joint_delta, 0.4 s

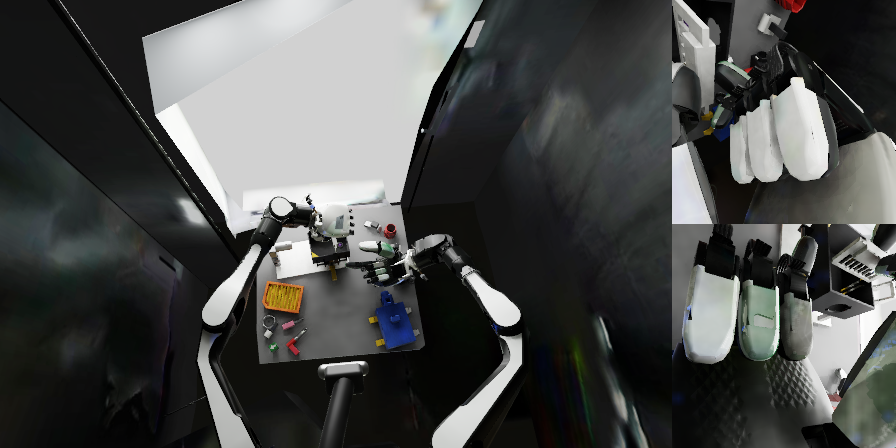R joints -33 -74 104 79 -67 9, 459 -42 152, 60 78 17, 29 -41 86, 69, tips 45 116 73, 50 24 82, 23 78 2, 36 76 -13, 48 75 -28. L joints 3 -99 119 116 -63 -21, 538 20 130, -34 -9 -94, 15 -99 4, 11, tips 30 -94 63, 34 -60 67, 9 -85 -1, 27 -83 -16, 40 -82 -29. Camera 74 8 1189, 43 0 -90, -4 -100 -2

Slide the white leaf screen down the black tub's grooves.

R500500500500500500506t500499500i500501500 L507497502498502504489t500500500i500500500
